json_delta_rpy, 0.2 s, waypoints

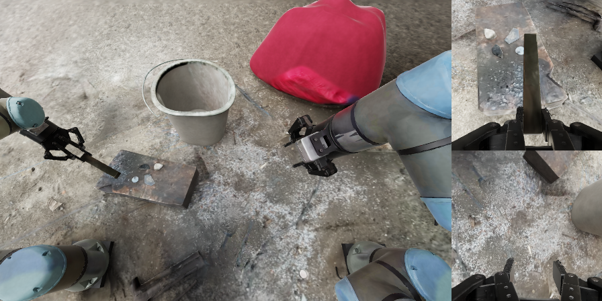R 274 -172 316, 19 23 -95, 87 40 27, 50. L 341 510 141, -29 -53 -80, -89 45 3, 24. Camera 70 -2 765, 43 1 -90, 1 -100 -1

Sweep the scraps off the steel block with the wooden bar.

{"right": {"position": {"x": -23.3, "y": 84.1, "z": -25.4}, "rotation": {"roll": 6.4, "pitch": 5.8, "yaw": -12.7}}, "left": {"position": {"x": -32.5, "y": -58.9, "z": -1.7}, "rotation": {"roll": 0.0, "pitch": 0.8, "yaw": 0.5}, "grip": 0.00}}
